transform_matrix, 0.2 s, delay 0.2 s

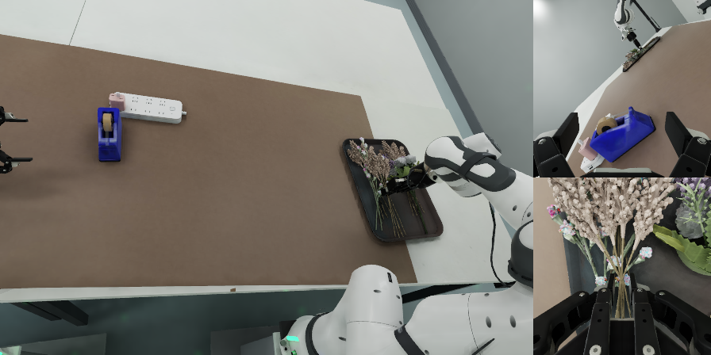R 429 -705 39, 4 30 -95, 12 -95 -30, 21. L 453 329 127, 11 -99 0, -72 -8 -69, 88. Camera -36 -5 851, 49 -27 -82, -8 -96 27
right matrix: 0.992 0.121 0.040 0.429 0.103 -0.947 0.304 -0.705 0.075 -0.298 -0.952 0.039; gripper: 0.021
left matrix: -0.689 -0.716 0.112 0.453 -0.075 -0.083 -0.994 0.329 0.721 -0.693 0.003 0.127; gripper: 0.088

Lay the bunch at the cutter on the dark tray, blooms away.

right matrix: 0.992 0.120 0.037 0.427 0.103 -0.946 0.307 -0.705 0.071 -0.300 -0.951 0.039; gripper: 0.004
left matrix: -0.689 -0.716 0.112 0.453 -0.076 -0.082 -0.994 0.329 0.721 -0.693 0.002 0.127
